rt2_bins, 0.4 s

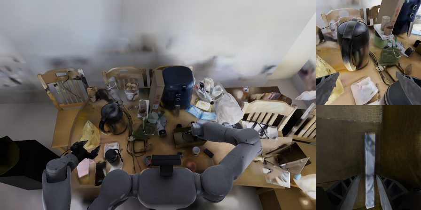R 444 -209 22, 34 4 -94, 93 12 35, 22. L 249 403 305, 75 -32 -57, -37 -93 3, 83. Camera -148 17 1300, 55 2 -83, -1 -100 -2

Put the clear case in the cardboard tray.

0 126 130 180 128 129 128 188 128 128 128 128 128 128 0
